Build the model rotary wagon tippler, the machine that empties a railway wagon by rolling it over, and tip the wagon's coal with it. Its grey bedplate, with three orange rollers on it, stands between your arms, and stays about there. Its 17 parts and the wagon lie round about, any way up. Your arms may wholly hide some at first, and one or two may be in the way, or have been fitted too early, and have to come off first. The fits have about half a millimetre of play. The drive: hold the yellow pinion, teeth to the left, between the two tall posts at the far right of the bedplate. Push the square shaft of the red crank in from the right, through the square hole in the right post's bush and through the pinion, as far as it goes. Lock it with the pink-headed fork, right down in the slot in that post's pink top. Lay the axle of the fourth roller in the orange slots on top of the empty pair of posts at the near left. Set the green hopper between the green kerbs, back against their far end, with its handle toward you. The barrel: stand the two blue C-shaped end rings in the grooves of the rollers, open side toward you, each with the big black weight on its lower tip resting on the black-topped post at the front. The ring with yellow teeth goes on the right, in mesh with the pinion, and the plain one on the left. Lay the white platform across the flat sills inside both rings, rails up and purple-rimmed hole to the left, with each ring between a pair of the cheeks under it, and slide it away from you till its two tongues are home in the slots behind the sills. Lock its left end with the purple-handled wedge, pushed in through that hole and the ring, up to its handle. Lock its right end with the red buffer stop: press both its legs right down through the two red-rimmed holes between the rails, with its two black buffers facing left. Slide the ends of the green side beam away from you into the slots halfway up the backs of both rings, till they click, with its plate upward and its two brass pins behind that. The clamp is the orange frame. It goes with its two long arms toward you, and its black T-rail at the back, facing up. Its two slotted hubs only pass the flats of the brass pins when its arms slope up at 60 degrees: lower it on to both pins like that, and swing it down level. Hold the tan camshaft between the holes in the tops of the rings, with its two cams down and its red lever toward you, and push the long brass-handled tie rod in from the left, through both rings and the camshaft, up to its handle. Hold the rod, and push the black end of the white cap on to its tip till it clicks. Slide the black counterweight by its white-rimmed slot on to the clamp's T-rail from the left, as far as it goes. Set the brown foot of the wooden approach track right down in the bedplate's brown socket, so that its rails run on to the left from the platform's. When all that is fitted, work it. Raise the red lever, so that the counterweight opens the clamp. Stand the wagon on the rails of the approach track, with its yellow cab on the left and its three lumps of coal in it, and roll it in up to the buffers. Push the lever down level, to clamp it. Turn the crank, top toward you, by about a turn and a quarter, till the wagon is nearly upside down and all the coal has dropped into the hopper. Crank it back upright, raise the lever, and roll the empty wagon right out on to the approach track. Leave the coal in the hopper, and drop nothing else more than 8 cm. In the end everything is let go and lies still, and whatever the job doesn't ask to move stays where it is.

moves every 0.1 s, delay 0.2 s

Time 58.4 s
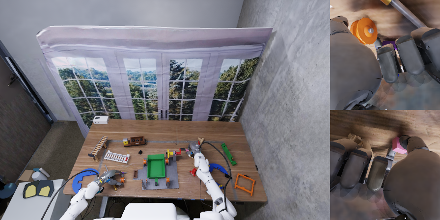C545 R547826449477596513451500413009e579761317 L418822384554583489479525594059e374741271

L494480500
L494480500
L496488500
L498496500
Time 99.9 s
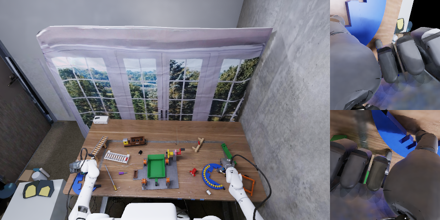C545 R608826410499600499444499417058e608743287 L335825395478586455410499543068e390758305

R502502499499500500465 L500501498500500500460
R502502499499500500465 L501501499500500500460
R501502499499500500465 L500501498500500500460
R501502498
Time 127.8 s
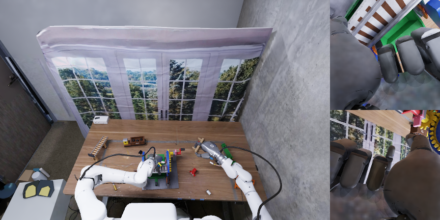C545 R555770416452581533504539408027e611736289 L488800394492598481495519598061e400728349

L501502499
hold
hold
L501503500502500500490
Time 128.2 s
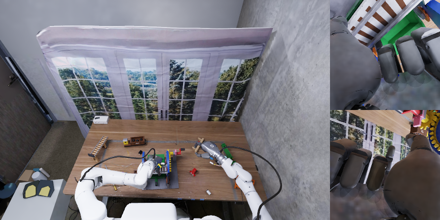C545 R555770416452581533504539408027e611736289 L488802394492598481495518598061e400731348

L500506500503500500490
L500507498505500500490
L501506498506500500490
L501506496507501501490
L501506496507501501490e501522486
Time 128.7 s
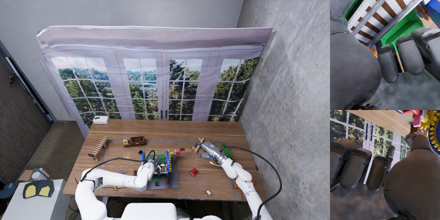C545 R555770416452581533504539408027e611736289 L487803394492599487494512599061e400733346

L501508495506500500490
L501509495506500500490
L501506500503500500490
L500505502
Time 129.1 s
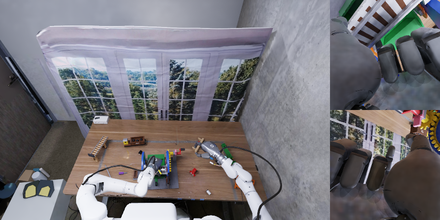C545 R555770416452581533504539408027e611736289 L488805394491600499494501600061e401739342

L500500507e499512489
L500498509e499514487
L500500505
L500499503
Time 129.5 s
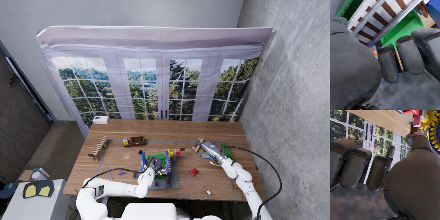C545 R555770416452581533504539408027e611736289 L487806395491600500495500600061e400743339

hold
hold
hold
L501499503
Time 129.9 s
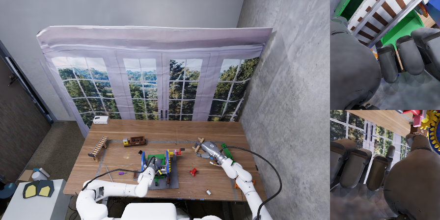C545 R555770416452581533504539408027e611736289 L487806396491600499494500600061e400745337

L500499505
L500499506
L500499506e501512489
L500499504e501512489
L500499502
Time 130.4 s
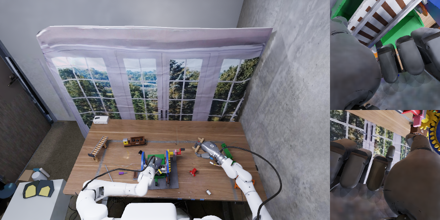C545 R555770416452581533504539408027e611736289 L487807398491600499495500600061e400745337

L500498502
L500498502
L500499502
L500499502
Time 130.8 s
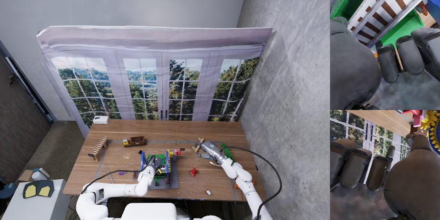C545 R555770416452581533504539408027e611736289 L487807398491600499495500600061e400748334

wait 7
L500499501501500500519
L500499500501500500519
L500499500501500500517
L500502497e501505495
L501502497e501505495
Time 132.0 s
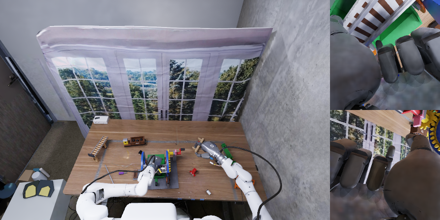C545 R555770416452581533504539408027e611736289 L487806399491600501494498600073e400748334

L501503497
L500502498
hold
hold
